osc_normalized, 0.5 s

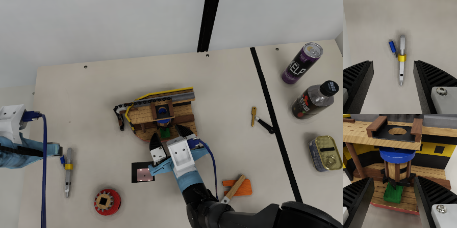R 331 -51 62, 90 24 -37, 26 -96 2, 54. L 289 260 132, 20 -3 -98, -3 -100 2, 53. Camera 121 -39 710, 38 -4 -92, -11 -99 0

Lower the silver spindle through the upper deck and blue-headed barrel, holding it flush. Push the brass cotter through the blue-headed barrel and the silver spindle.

[-0.060, -0.382, 0.146, 0.121, 0.306, -0.005, -0.14, 0.155, -0.058, -0.403, -0.001, 0.341, -0.032, 0.15]
